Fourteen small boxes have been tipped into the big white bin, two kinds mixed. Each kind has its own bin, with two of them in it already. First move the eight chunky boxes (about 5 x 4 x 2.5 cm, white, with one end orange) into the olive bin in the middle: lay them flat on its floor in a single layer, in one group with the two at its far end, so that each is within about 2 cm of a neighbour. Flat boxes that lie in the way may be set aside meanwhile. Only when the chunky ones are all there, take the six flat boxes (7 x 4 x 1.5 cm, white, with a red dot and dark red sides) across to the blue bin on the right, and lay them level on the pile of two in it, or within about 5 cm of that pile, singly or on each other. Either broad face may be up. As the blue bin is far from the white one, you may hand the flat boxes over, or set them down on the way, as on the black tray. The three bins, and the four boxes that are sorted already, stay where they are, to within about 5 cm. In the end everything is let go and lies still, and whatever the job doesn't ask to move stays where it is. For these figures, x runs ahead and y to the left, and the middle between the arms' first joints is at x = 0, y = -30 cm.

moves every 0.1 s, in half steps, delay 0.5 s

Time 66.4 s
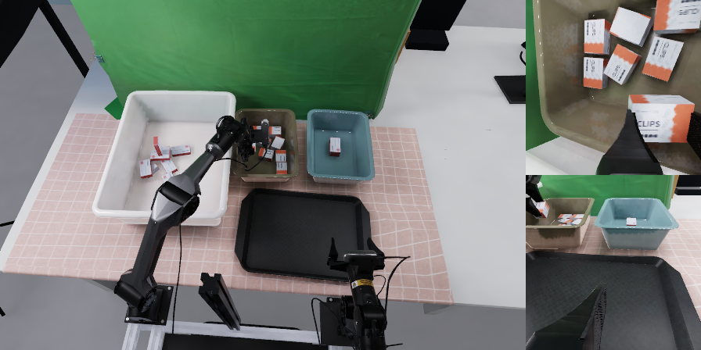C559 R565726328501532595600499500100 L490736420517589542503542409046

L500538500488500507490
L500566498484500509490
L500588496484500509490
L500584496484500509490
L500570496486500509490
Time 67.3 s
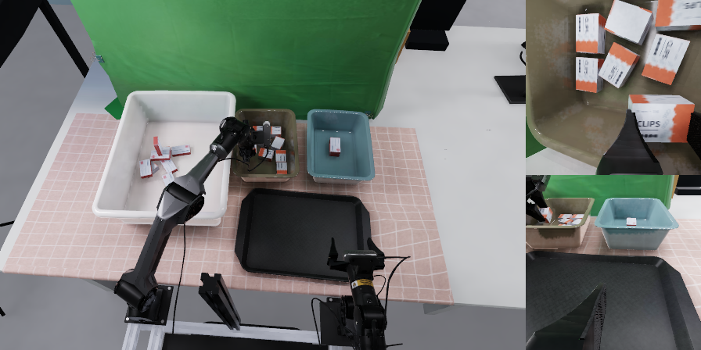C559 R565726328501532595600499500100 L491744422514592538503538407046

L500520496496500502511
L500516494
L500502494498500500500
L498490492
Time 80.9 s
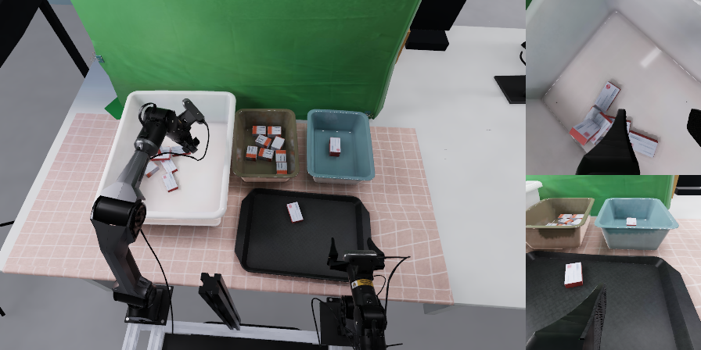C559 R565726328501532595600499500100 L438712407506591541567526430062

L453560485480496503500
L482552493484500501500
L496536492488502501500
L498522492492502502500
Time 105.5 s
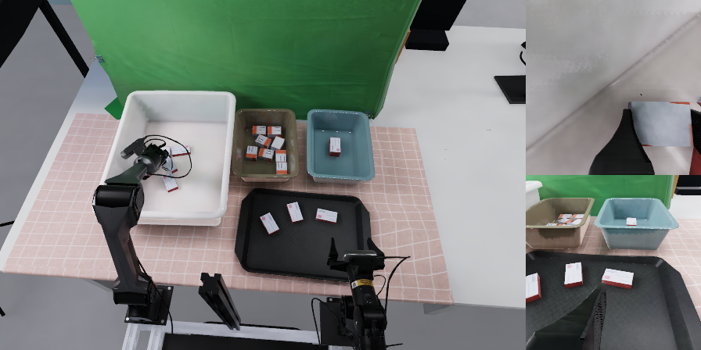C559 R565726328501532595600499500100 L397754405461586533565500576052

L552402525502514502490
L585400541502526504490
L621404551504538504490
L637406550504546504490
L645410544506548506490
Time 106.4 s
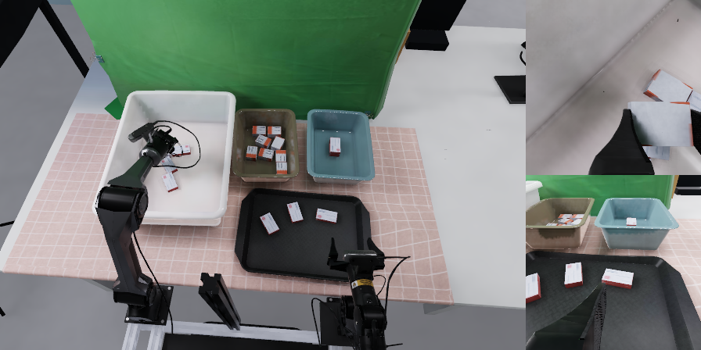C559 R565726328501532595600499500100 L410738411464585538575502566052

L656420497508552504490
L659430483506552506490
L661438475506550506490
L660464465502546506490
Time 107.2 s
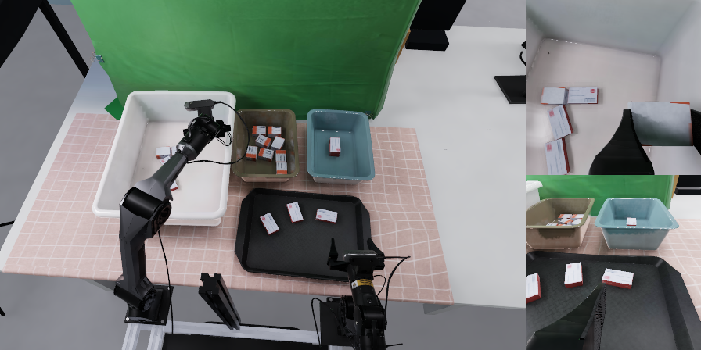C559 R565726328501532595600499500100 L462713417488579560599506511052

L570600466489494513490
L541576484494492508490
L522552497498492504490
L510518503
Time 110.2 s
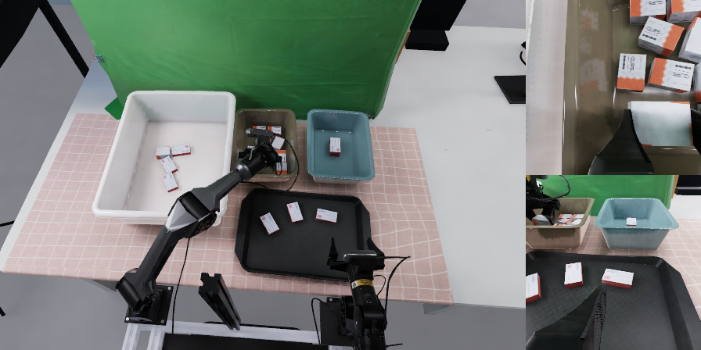C559 R565726328501532595600499500100 L496744408486587548599516500052

L500518504
L498518504
L498518504
L498518504
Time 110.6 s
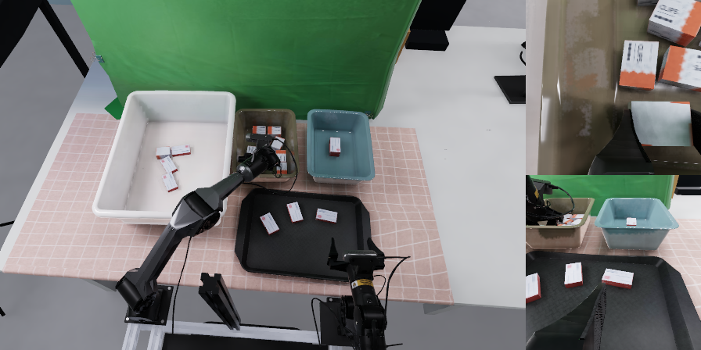C559 R565726328501532595600499500100 L495750409484587546598517501052

L499516510
L499512516
L499504520
L497498520
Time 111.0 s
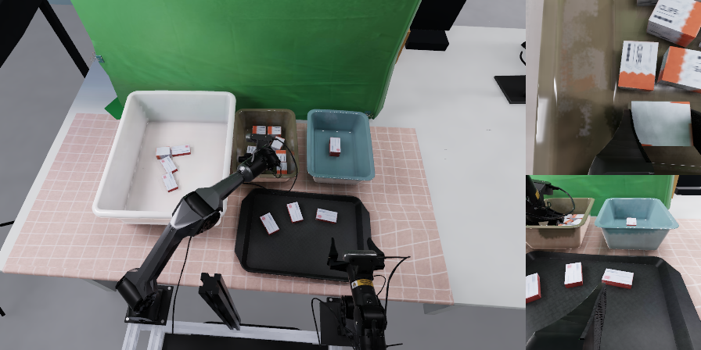C559 R565726328501532595600499500100 L496750409485587546599517501052

L495498510498500502514
L494502504498500502513
L496502500498500502509
L498504498
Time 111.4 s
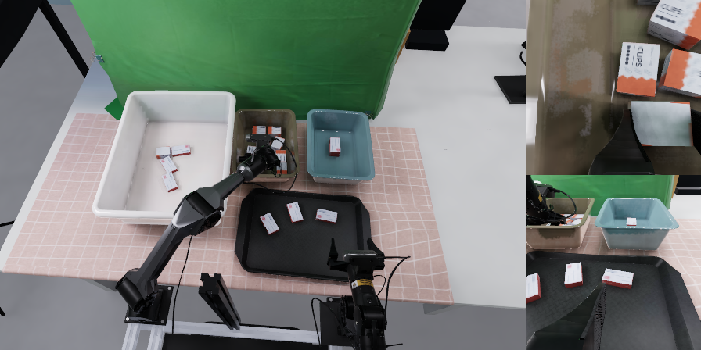C559 R565726328501532595600499500100 L496753412486587546599515501052

L498496496500504502500
L498488492500506500500
L497460488504504498500
L499428486508500496500
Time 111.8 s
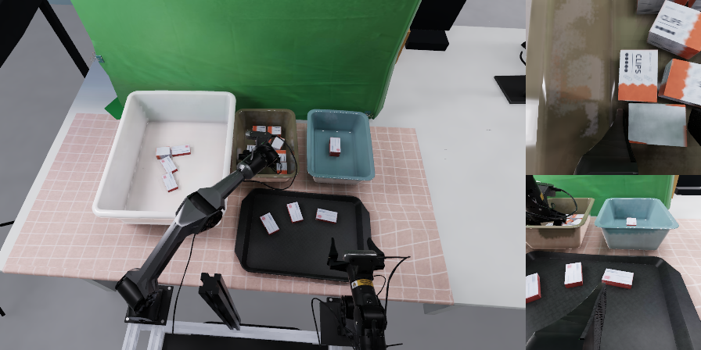C559 R565726328501532595600499500100 L496752414486587546599515501063

L500390494515498489507
L500366500523498487507
L492348502527498484510
L484340503529500482507
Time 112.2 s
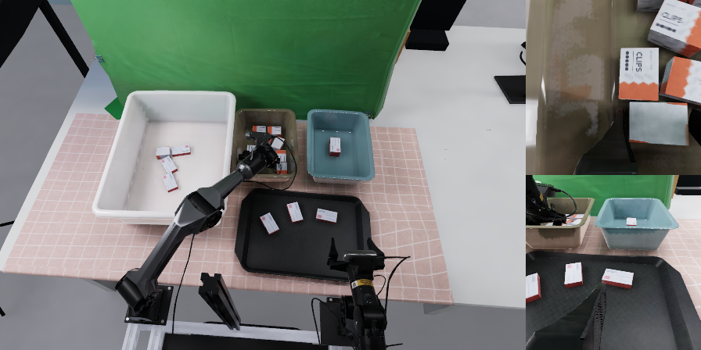C559 R565726328501532595600499500100 L495752413486588546599516500063

L443366515519498487500
L401392528509496489500
L362444538494494496500
L342482539484494499500
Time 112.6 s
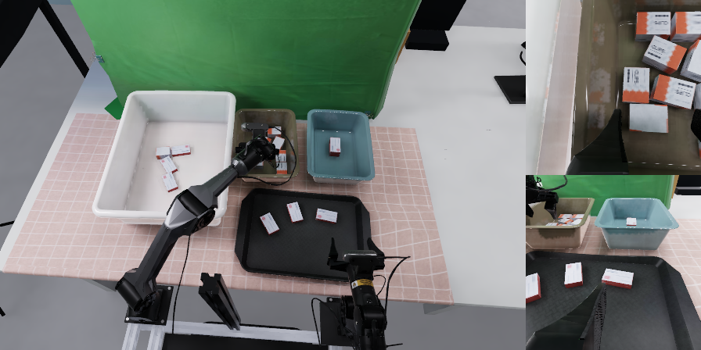C559 R565726328501532595600499500100 L495735413491584554600509503071

L340512531478496499500
L343526521476498499500
L346532511476498495500
L348532505476500493500
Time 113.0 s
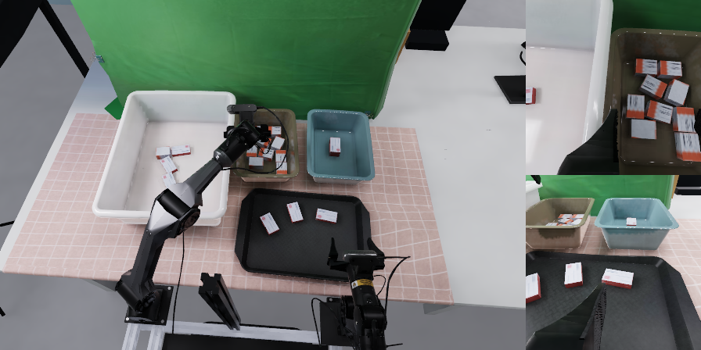C559 R565726328501532595600499500100 L486713417497578562600499506076

L348532499477500489500
L349534491479500487500
L352544479479498485500
L356550472479498483500
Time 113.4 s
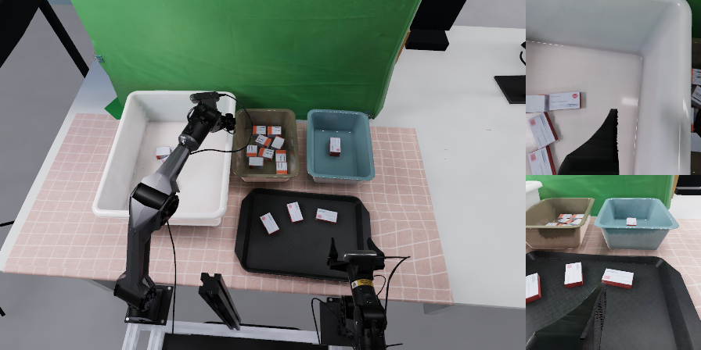C559 R565726328501532595600499500100 L458714423495585552599499511076

L372554469481498483500
L386554469483498483500
L431560478483500487500
L471566490485502489500
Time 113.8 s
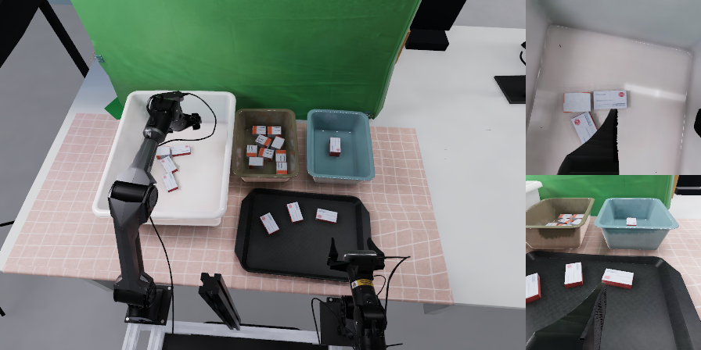C559 R565726328501532595600499500100 L431720424499591542599494515076

L502552494488504493500
L512532493492504494500
L510514493496502496500
L508508494
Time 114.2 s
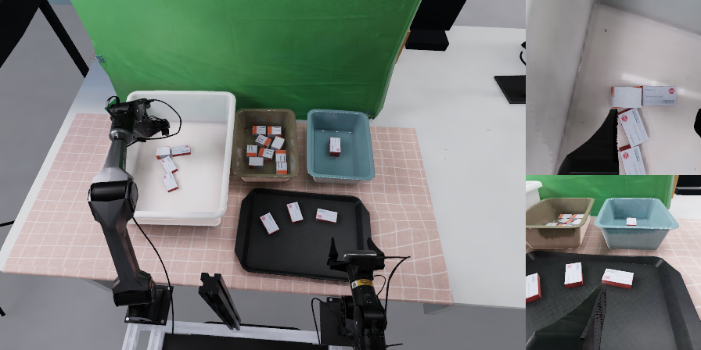C559 R565726328501532595600499500100 L405728420506594534597487521076

L508508494
L508508496
L506506496
L504504496
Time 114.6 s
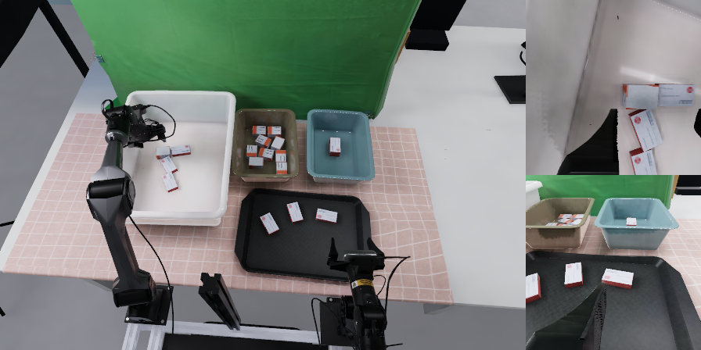C559 R565726328501532595600499500100 L405734420508595530597485521076

L502502498
hold
hold
hold
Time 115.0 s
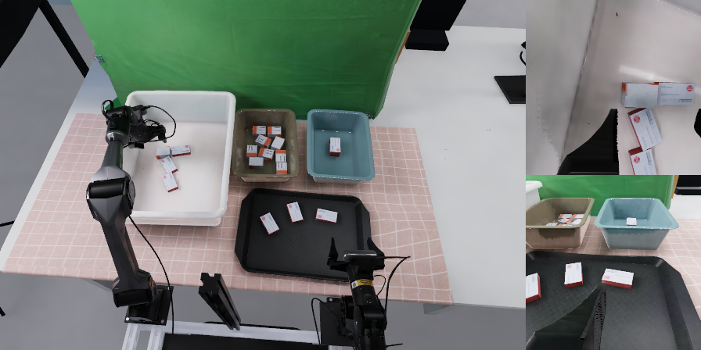C559 R565726328501532595600499500100 L405734419509595529596484521076

L502518506
L505536514
L507560520
L511578523
L511576519
L511568517
L509550514
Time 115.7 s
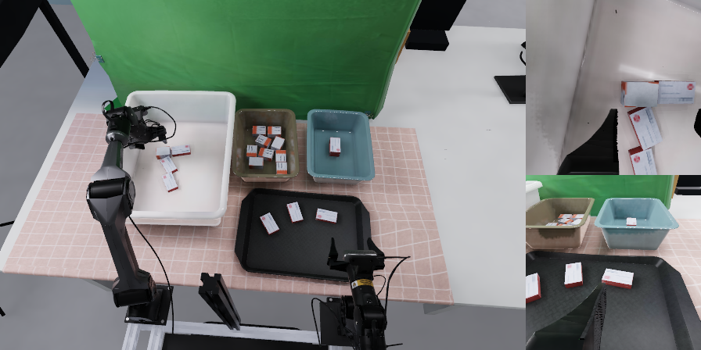C559 R565726328501532595600499500100 L406735419510595529597484521076

L507536512
L504520508
L502510506
L502506504
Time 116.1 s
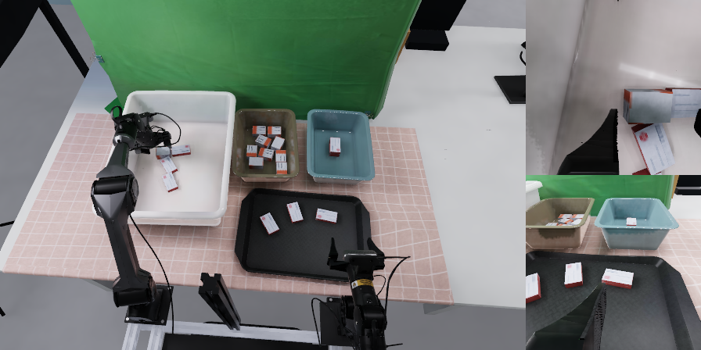C559 R565726328501532595600499500100 L407747422510596527597484521076

L502504504
L502504504
L502504504
L502504504500502502460
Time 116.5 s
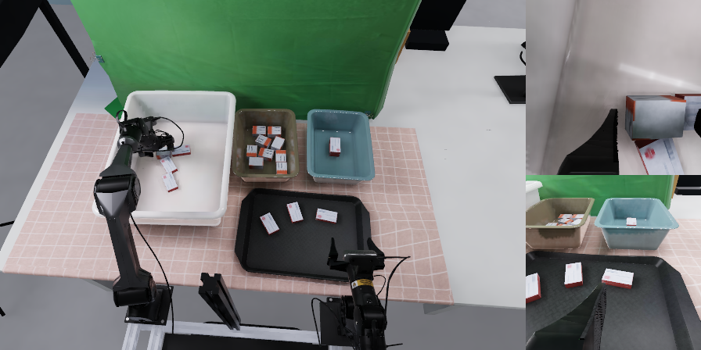C559 R565726328501532595600499500100 L408752423510596528597484521076

L500506502500502502460
L500502502500502502473
L498500502500500502484
L496484500500500500484
L496466498500500500484
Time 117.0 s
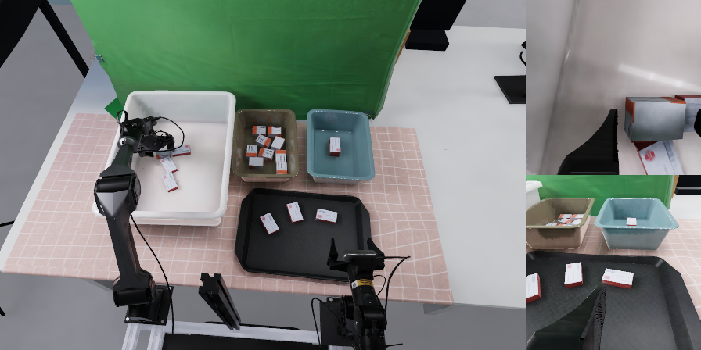C559 R565726328501532595600499500100 L408752423510595528597484521069

L506438500502502502490
L516412501
L554390507510506501490
L591380513516510501490
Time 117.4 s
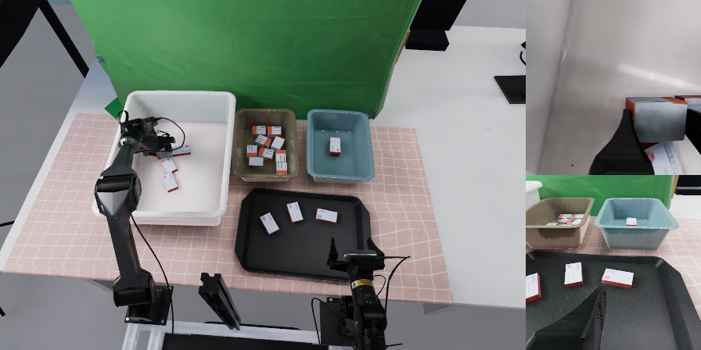C559 R565726328501532595600499500100 L408753423510595528597484520052

L623378509520512499490
L636378504520514497490
L640380496520512493490
L638382490521510491490
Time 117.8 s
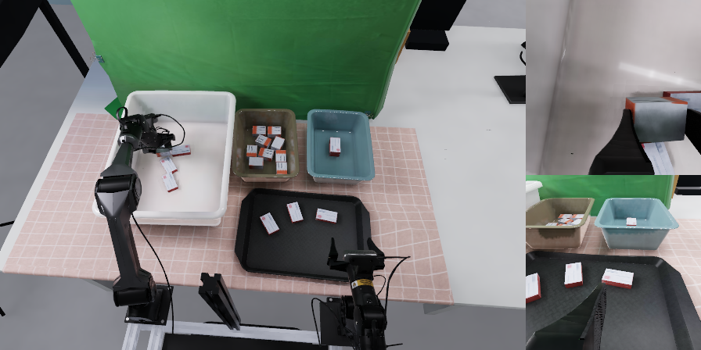C559 R565726328501532595600499500100 L410747423510596528597484519052

L641388480519508485490
L643392474519506481490
L648408463513506477490
L654424455507508476490
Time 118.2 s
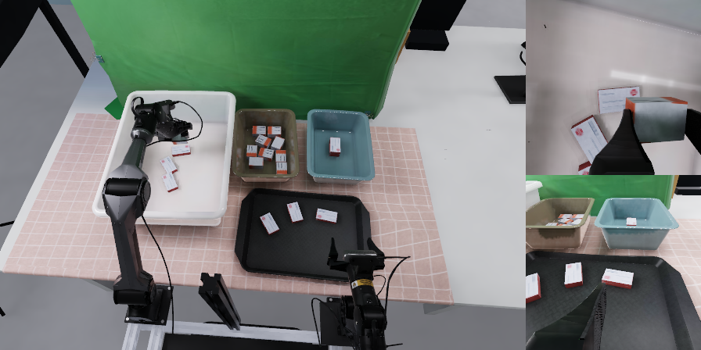C559 R565726328501532595600499500100 L434728425515592536598481507052

L655464447497508478490
L653498441489510483490
L641542438481508491490
L628576436474508498490
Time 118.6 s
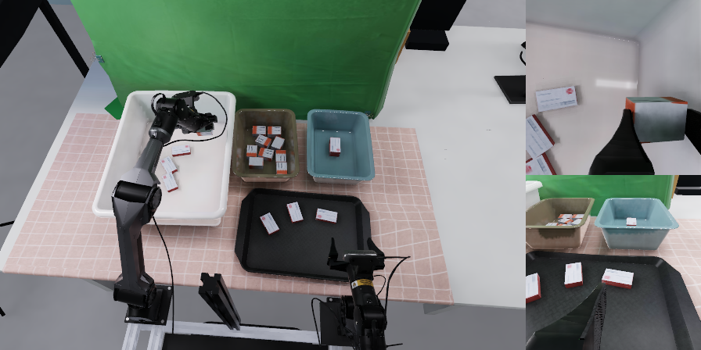C559 R565726328501532595600499500100 L459714422525587543596473500052

L610588435472506502490
L596586436474504504490
L562570458480500503490
L533556480484496501490
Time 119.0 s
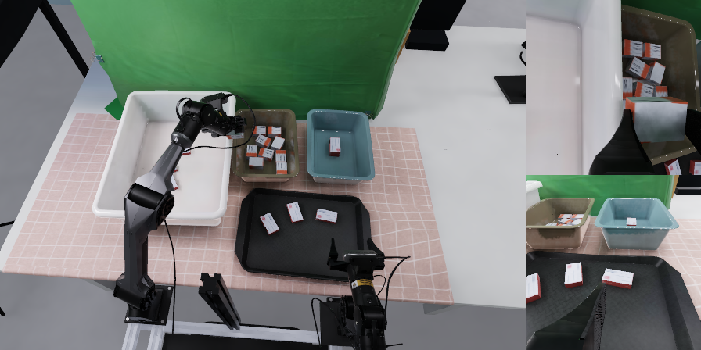C559 R565726328501532595600499500100 L482712414535585539593464495052

L510526495492496498490
L500504504
L498490504
L496488506
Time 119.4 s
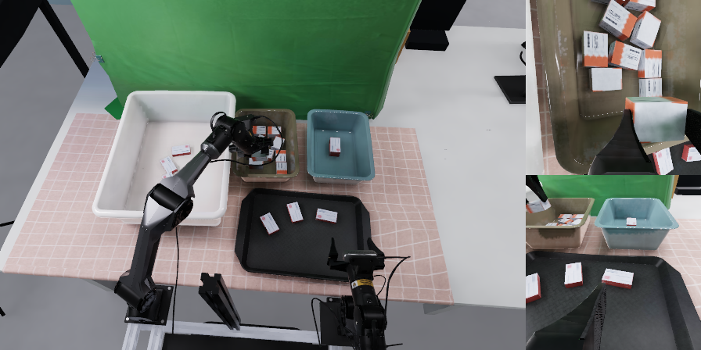C559 R565726328501532595600499500100 L502730401534591522594466496052

L496488506
L496488506
L496488506
L498490504
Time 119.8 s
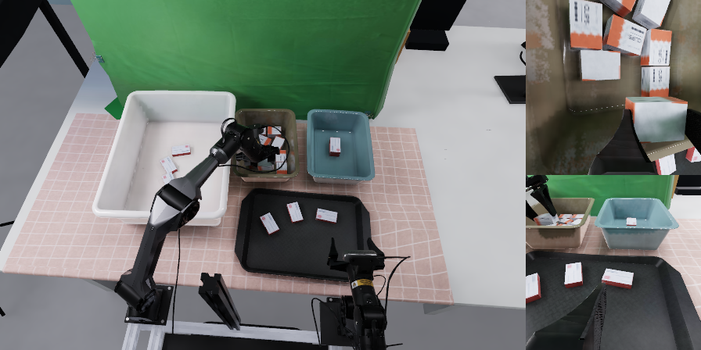C559 R565726328501532595600499500100 L504735400534592518594466498052

L500490504
L500490502
L500490502
L500492500
L500496500
hold
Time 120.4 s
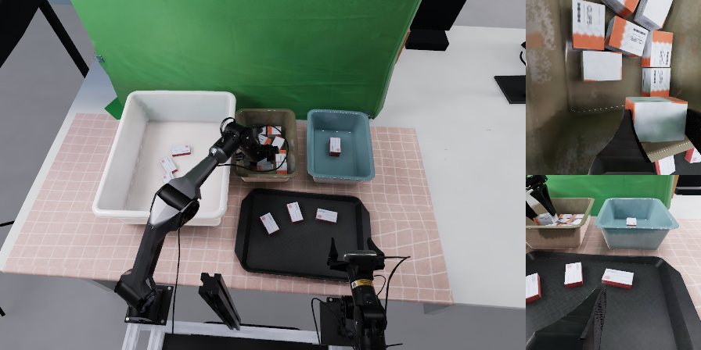C559 R565726328501532595600499500100 L504735400534592518594466499052

hold
hold
hold
L502520504501498510490
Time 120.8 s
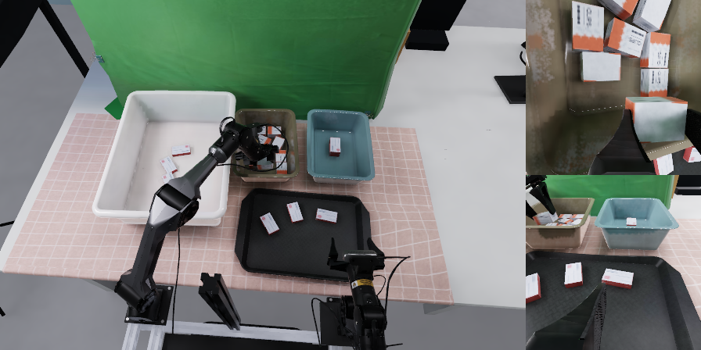C559 R565726328501532595600499500100 L504734401534592519594465499052

L502538506503496518490
L501564510503498524490
L502586504500502526490
L502588502495502518490
L500578502491498513490
L500558502492498506490
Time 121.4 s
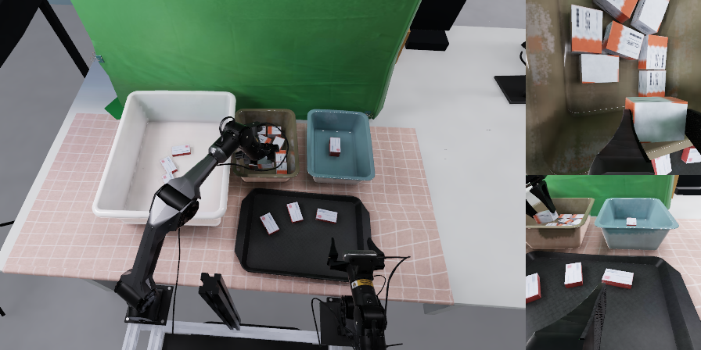C559 R565726328501532595600499500100 L504734402534592521594465500052

L500544502496498504490
L498528500
L498520500
L498522498498500504514
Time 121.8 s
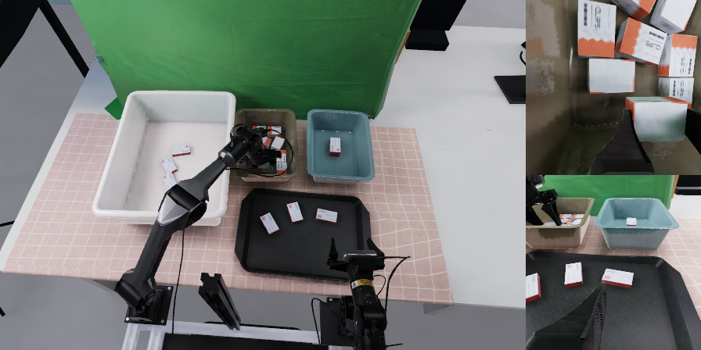C559 R565726328501532595600499500100 L504746403524595520597476500052

L496524498498500504513
L496524496496500504508
L496522496
L496504494
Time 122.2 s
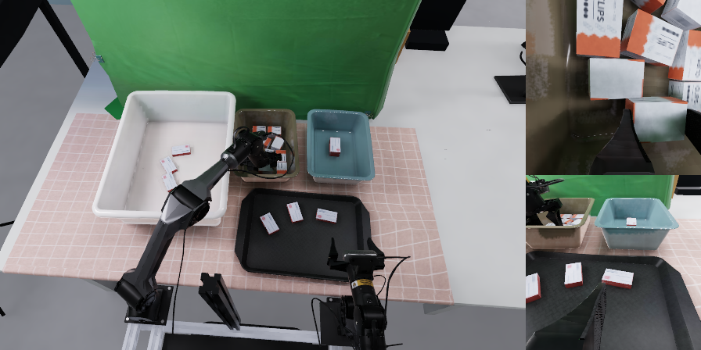C559 R565726328501532595600499500100 L505749404523595520597476501052

L494484492
L490450495504502504500
L486428495510504501500
L472392506518502495500
